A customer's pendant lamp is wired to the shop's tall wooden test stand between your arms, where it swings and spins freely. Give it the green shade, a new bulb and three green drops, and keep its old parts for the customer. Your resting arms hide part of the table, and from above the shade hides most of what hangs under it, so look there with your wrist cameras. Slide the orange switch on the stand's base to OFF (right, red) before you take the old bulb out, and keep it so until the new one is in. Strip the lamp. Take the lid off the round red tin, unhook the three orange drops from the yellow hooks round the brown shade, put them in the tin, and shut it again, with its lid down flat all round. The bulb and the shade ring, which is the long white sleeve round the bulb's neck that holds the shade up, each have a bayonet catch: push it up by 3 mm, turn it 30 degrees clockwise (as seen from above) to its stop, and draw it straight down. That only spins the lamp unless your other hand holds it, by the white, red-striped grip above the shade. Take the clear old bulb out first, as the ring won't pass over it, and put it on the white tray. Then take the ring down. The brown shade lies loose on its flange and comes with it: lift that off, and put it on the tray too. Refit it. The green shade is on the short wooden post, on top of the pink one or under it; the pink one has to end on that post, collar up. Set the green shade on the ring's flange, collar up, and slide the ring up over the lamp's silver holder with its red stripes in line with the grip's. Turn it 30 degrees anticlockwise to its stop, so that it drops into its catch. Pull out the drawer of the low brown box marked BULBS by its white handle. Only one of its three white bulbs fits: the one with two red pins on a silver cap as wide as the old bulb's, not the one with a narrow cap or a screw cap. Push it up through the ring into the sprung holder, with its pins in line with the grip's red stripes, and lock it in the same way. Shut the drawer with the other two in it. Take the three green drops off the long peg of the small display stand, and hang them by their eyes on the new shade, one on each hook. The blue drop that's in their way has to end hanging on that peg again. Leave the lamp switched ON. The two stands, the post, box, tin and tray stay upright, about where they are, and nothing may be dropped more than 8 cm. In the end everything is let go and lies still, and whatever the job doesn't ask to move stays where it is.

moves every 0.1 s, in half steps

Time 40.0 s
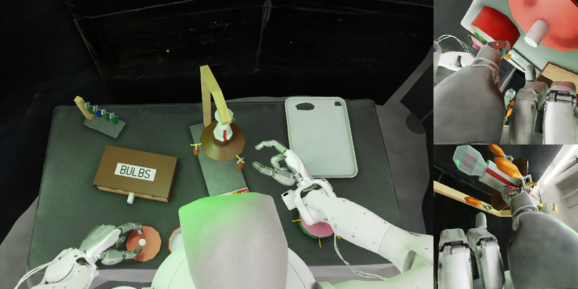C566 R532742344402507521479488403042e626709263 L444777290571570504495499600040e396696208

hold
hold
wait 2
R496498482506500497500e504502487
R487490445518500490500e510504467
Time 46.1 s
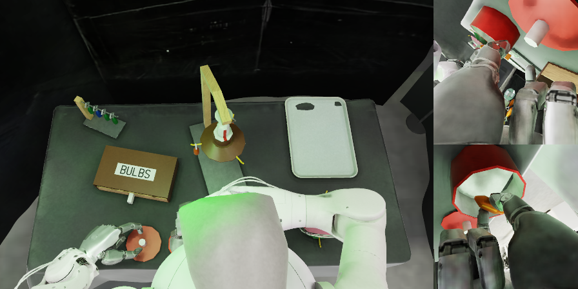C566 R482776292493598482595501469011e589717295 L444777290571570504495499600040e396696208

R497502503506496497500e490500504
hold
hold
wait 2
R499516501e496506499
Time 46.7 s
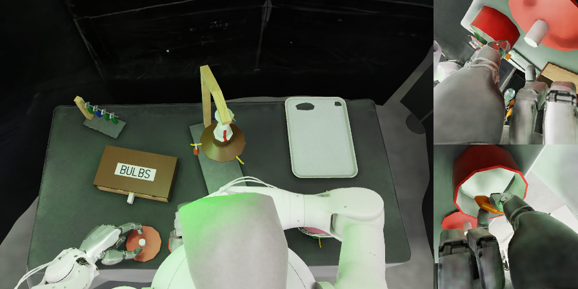C566 R481776292494598483596501470011e588717295 L444777290571570504495499600040e396696208

R497542506e490512496
R499544504e490512496
R499522501e494506497
R499504499
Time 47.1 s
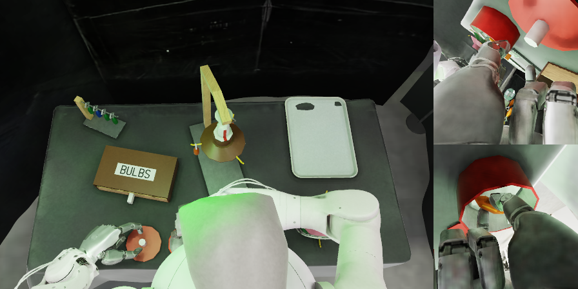C566 R481783293494598483596501470011e586719295 L444777290571570504495499600040e396696208

R499500499
hold
hold
R500500500500500500517
R500500500500500500517
